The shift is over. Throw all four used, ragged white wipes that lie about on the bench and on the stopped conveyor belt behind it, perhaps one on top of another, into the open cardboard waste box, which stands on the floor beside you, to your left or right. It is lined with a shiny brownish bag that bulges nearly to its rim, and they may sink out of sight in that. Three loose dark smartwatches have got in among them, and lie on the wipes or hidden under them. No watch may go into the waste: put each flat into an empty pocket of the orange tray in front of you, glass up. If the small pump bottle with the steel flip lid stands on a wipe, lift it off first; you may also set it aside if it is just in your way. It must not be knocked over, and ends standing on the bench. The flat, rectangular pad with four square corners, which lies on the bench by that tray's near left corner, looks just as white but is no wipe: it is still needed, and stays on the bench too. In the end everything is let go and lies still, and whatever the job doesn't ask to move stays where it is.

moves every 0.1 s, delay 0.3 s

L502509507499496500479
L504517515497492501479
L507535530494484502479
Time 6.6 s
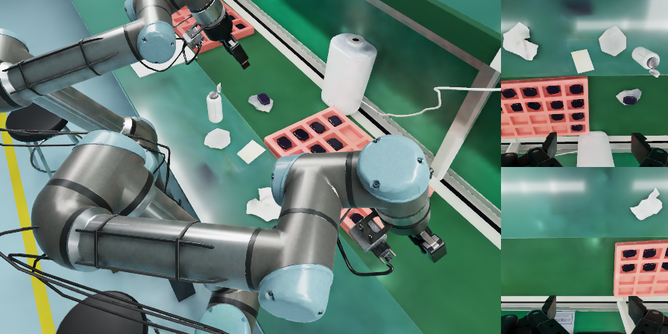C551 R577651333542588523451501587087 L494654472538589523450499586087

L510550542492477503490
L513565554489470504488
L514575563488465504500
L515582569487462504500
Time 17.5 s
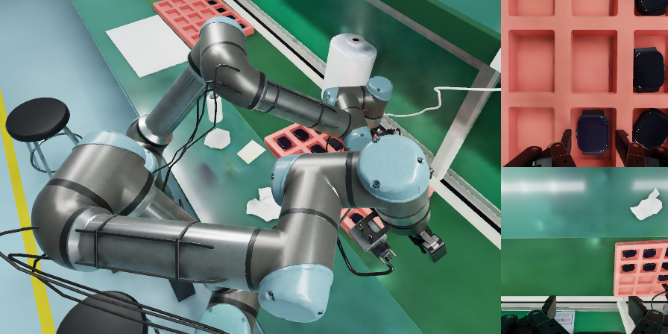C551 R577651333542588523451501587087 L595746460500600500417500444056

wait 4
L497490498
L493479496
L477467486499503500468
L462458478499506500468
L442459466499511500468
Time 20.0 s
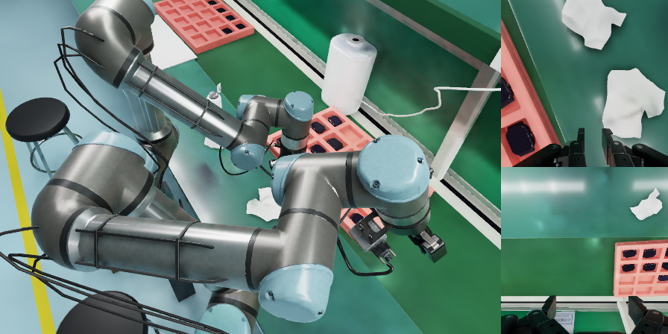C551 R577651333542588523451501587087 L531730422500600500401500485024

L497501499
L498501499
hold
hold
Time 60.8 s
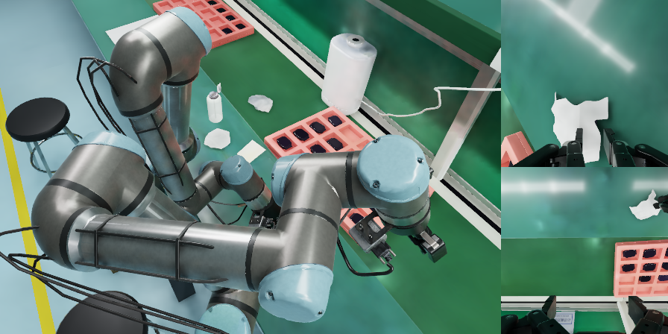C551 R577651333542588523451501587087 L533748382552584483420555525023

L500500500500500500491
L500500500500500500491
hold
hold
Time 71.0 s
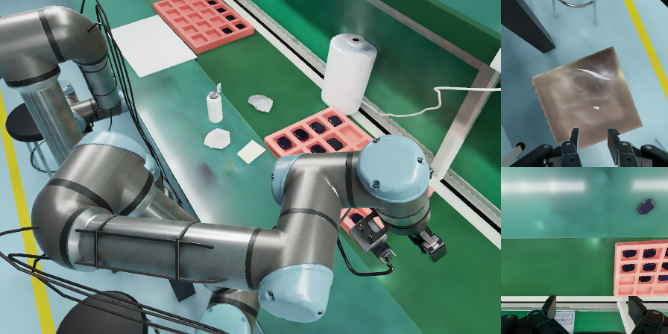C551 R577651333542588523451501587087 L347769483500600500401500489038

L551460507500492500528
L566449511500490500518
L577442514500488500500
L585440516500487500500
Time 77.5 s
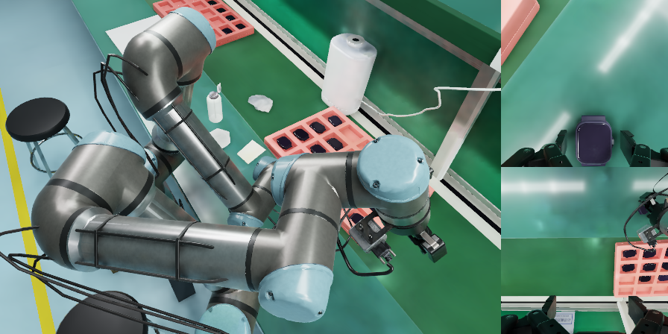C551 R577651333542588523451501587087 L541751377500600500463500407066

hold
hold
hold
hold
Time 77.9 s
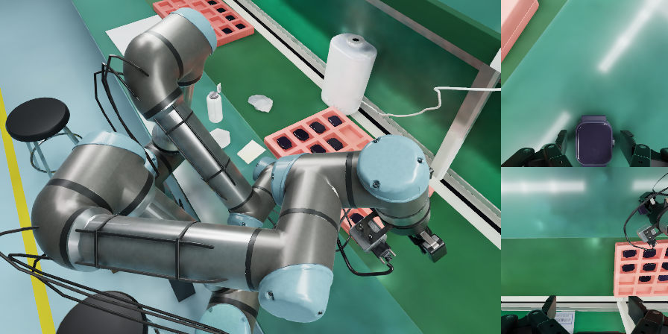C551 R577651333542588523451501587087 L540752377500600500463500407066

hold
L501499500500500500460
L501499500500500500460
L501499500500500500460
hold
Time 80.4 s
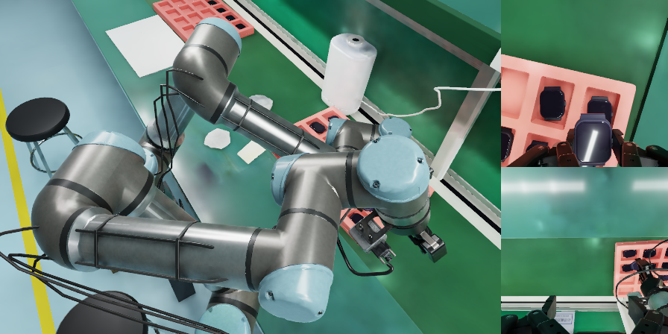C551 R577651333542588523451501587087 L591733404500600500431500427046

L554508531500512500490
L545507526500510500490
L534506519500507501490
L525506514500505501490
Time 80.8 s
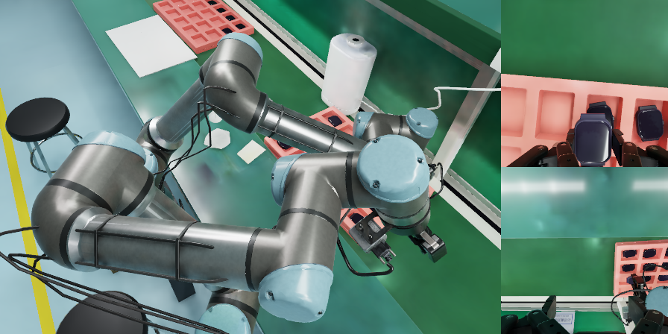C551 R577651333542588523451501587087 L610735414500600500422500437046

L515505509500503501490
L509504506
L504504503
L502503502
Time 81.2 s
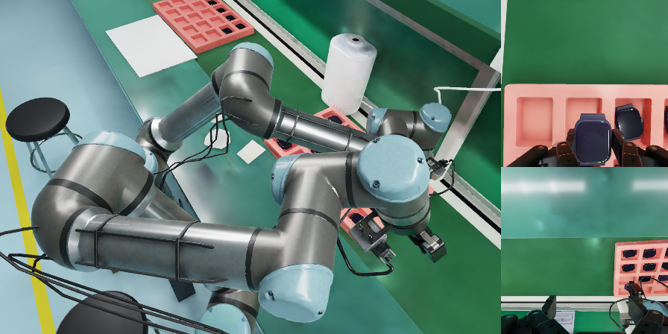C551 R577651333542588523451501587087 L619735419500600500418500443046

L500503501
L500503501
L499503500
L499502500
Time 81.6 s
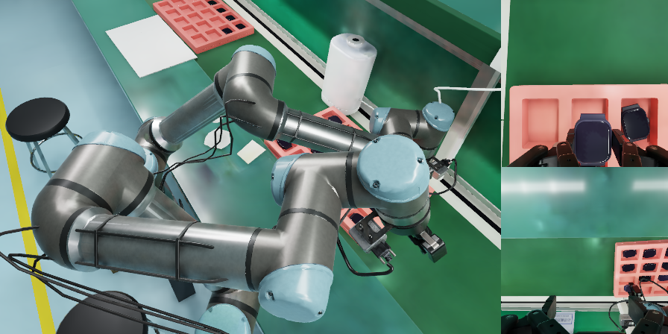C551 R577651333542588523451501587087 L621736420500600500417500444046

hold
hold
hold
L501509499
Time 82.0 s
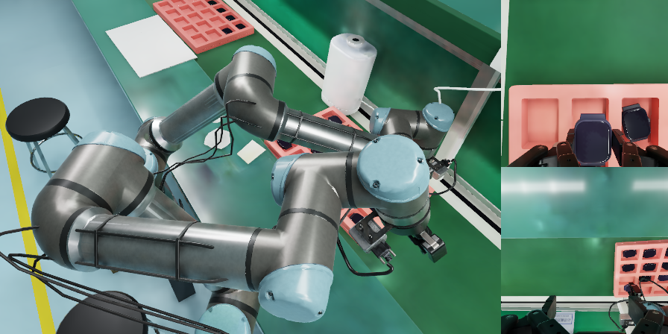C551 R577651333542588523451501587087 L621736420500600500417500444046

L503517498
L504524498
L504528498
L503525498
L502521499
L501514499
L500509499
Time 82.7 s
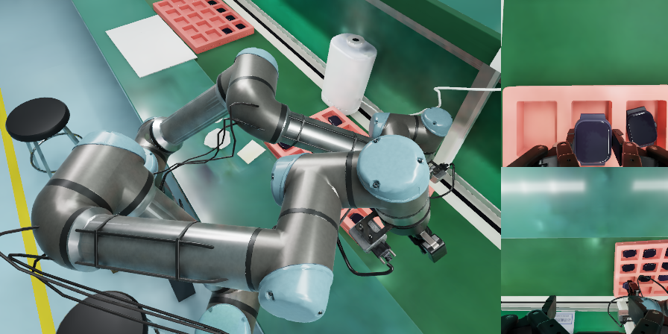C551 R577651333542588523451501587087 L621741420500600500418499443046

L500504499500500500514
L500502499500500500510
L500500499500500499510
L501500499500500499510
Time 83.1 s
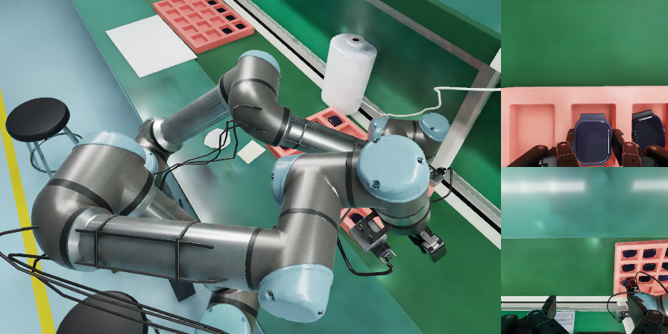C551 R577651333542588523451501587087 L622745420500600500418499443047

L501500499500500500510
L501498499
L501498499
L501498499
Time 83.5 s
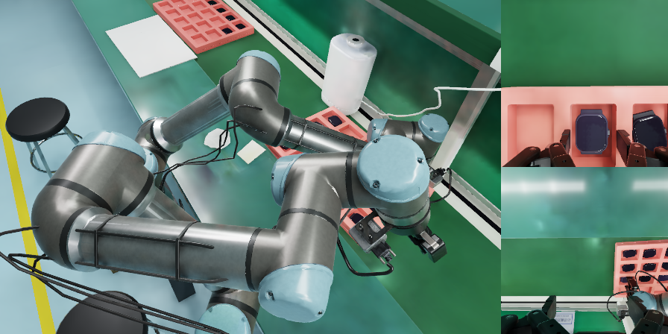C551 R577651333542588523451501587087 L622746420500600500418500443057

hold
hold
hold
hold
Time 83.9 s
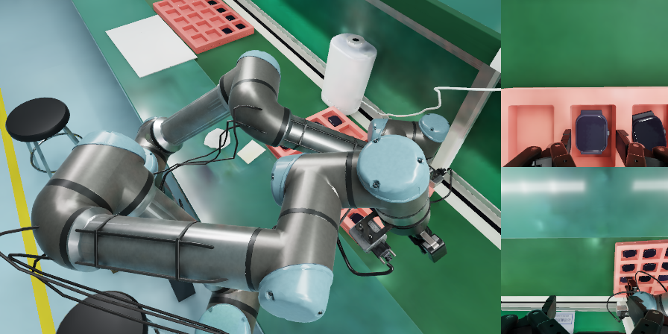C551 R577651333542588523451501587087 L622746420500600500418500443056

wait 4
L497489503500500499468
L494478506500500499468
L481466518500497499468
L470455530500495500490
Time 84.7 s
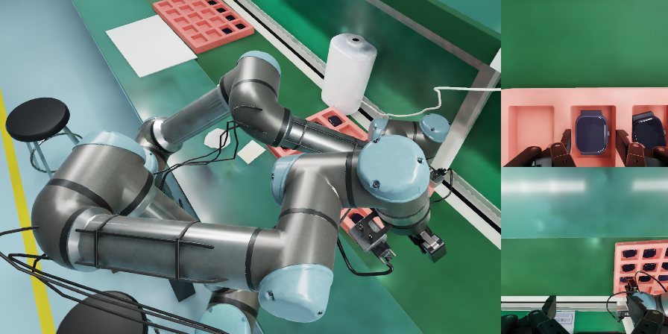C551 R577651333542588523451501587087 L622746420499600500418499443056

L453457547500492500477
L439460559500490500492
L429469569500489500500
L422476575500488500500
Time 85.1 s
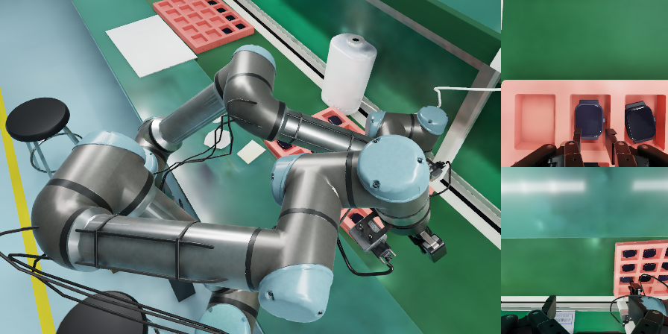C551 R577651333542588523451501587087 L618739423500600500418500442029

L418485579500487500500
L416490580500487500500
L415496581500487500500
L415499581500487500500
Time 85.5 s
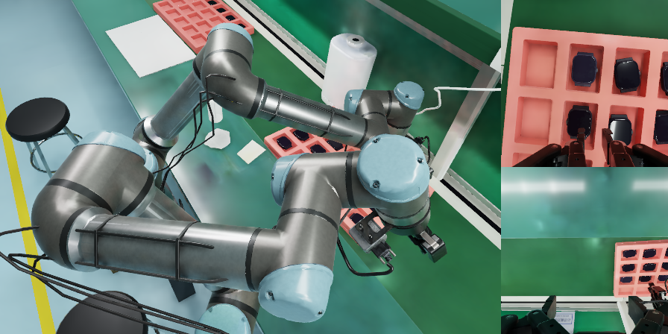C551 R577651333542588523451501587087 L603731438500600500424500435024

L415502581500487499500
L415504581501487499500
L414504581501487499500
L414504581500487500500
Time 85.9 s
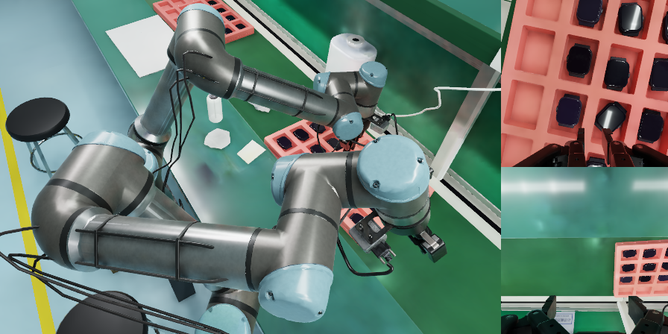C551 R577651333542588523451501587087 L583730458499600500431499427024

L414504581500487500500
L414504581500487500500
L414503581500487500500
L414503580500487500500
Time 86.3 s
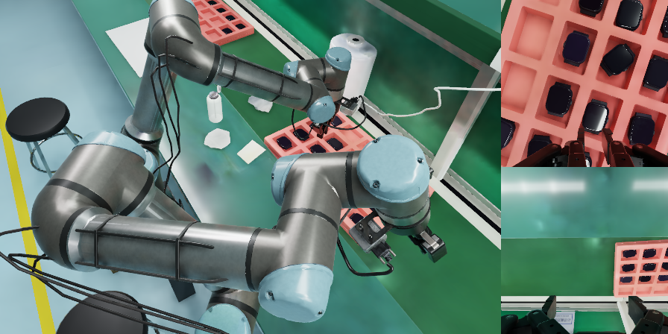C551 R577651333542588523451501587087 L562731477500600500440500420024

L414503580500487500500
L415503580500488500500
L418503577500488500500
L421503575500488500500
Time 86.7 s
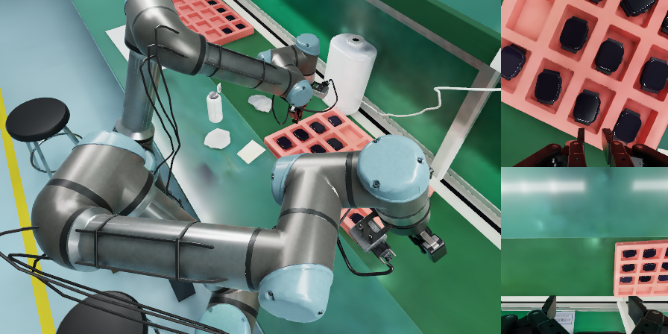C551 R577651333542588523451501587087 L542733496500600500449500414024

L428503567500489499500
L435503561500490499500
L445502551500492500500
L454503542500494500500
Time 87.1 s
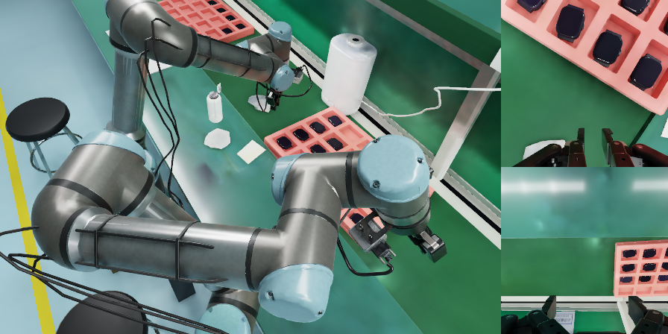C551 R577651333542588523451501587087 L522733515500600500458500409024

L466502532500495500500
L475501524500496500500
L484500515
L490500509
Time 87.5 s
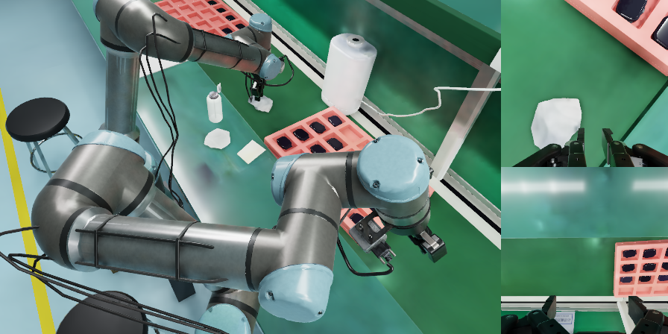C551 R577651333542588523451501587087 L509734528500600500464500407024

L495499505
L497499503
L499499502
hold
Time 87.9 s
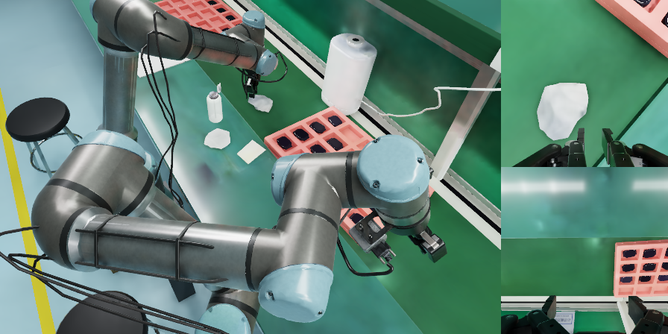C551 R577651333542588523451501587087 L504735532500600500467500406024

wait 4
L506506499
L512513497
L523524495
L532532493
L532538493
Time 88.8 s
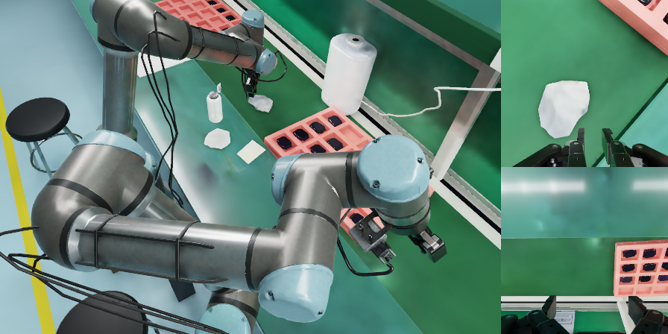C551 R577651333542588523451501587087 L504735533500600500467500406024

L529542494
L521540495
L514537497
L507530497
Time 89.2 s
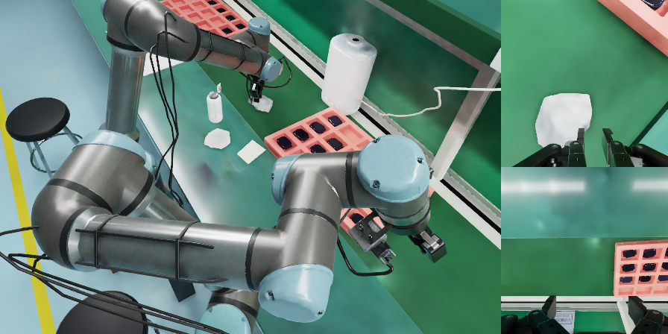C551 R577651333542588523451501587087 L510741532500600500467500406024

L503524498
L501516498
L501510498
L500506498500499500476
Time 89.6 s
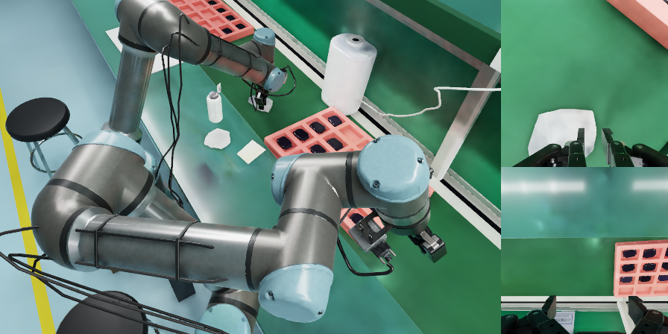C551 R577651333542588523451501587087 L514750531500600500467500406024

L500504498500499500476
L500502499500499500476
hold
L500500500500500500485
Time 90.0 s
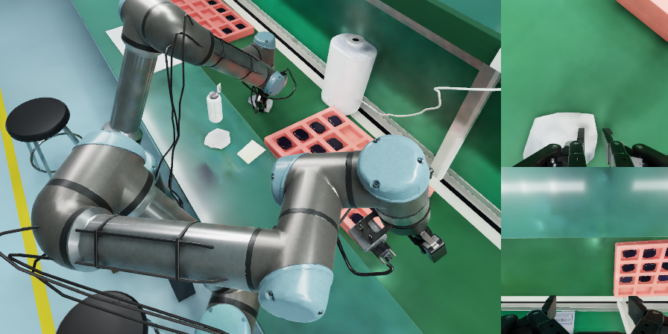C551 R577651333542588523451501587087 L514753531500600500467500405024

L500499500500500500492
L500499500500500500492
L500499500500500500492
hold
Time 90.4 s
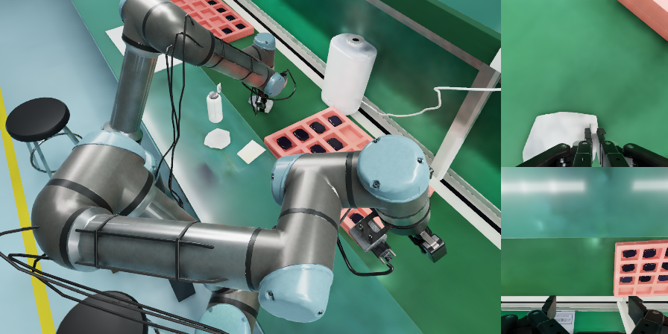C551 R577651333542588523451501587087 L514754531500600500468500405009

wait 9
L498488501
L496477501
L490454504
L485435506
L475419511
L466408514
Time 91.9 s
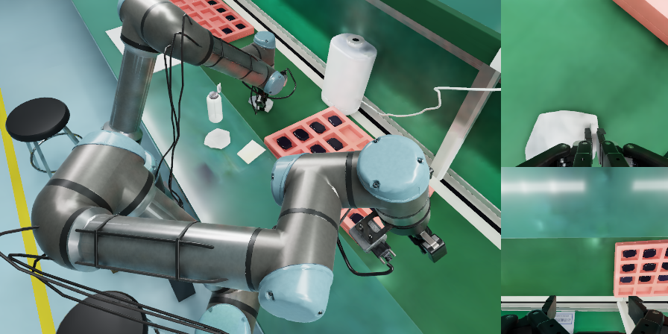C551 R577651333542588523451501587087 L514751531500600500468500405008

L452407520
L441409525
L426422530
L415434533
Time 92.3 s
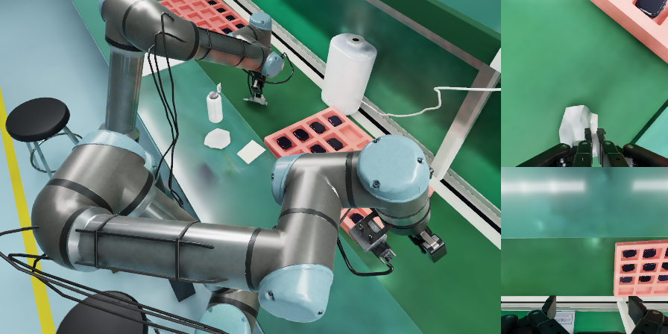C551 R577651333542588523451501587087 L509733533500600500468500405008

L404451531
L396465527
L390478516
L386487506
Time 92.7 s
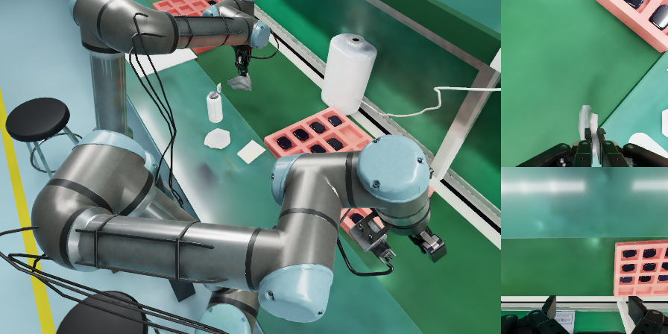C551 R577651333542588523451501587087 L493714540500600500468500405008

L385495490
L386500477
L389503465
L392505456
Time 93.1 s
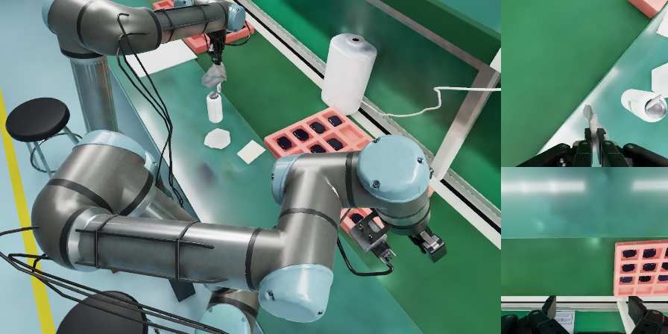C551 R577651333542588523451501587087 L467707545500600500468500405008

L394505449
L396505444
L398505441
L399504440
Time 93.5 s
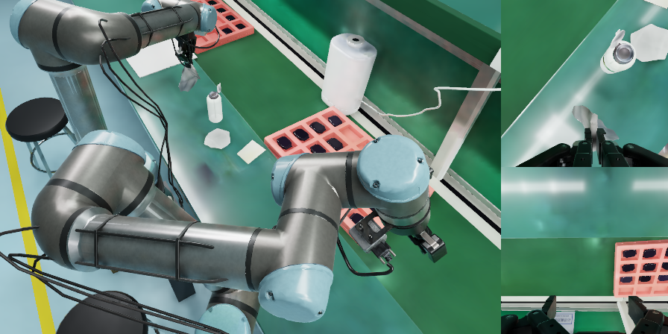C551 R577651333542588523451501587087 L440707538500600500468500405008

L399506439
L399509439
L400516439
L402523440
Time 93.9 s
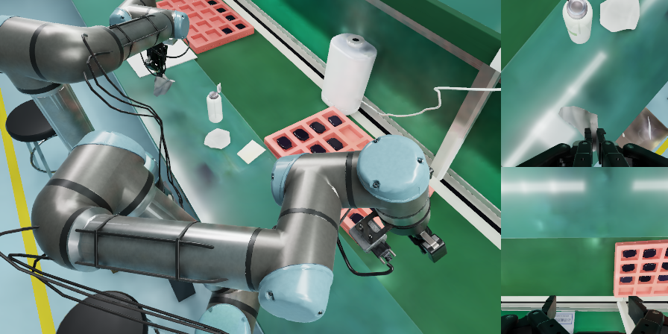C551 R577651333542588523451501587087 L415707525500600500468500405008

L406537442
L411548445
L419563449
L426575453
